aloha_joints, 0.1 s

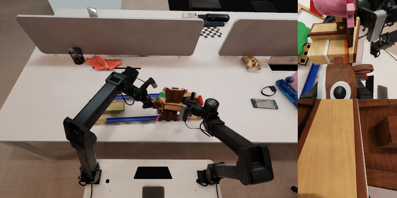R joints 9 78 35 29 -49 -68, 343 -120 190, 51 84 -17, 54 -16 82, 31. L joints -26 104 103 -65 49 24, 303 2 240, -13 -79 -60, -83 -24 50, 43. Camera -93 41 915, 53 -2 -85, 0 -100 2
[-0.449, 1.823, 1.801, -1.137, 0.848, 0.411, 0.49, 0.154, 1.369, 0.617, 0.512, -0.849, -1.192, 0.36]

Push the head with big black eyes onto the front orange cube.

[-0.459, 1.832, 1.807, -1.128, 0.845, 0.402, 0.00, 0.154, 1.369, 0.617, 0.512, -0.849, -1.192, 0.00]
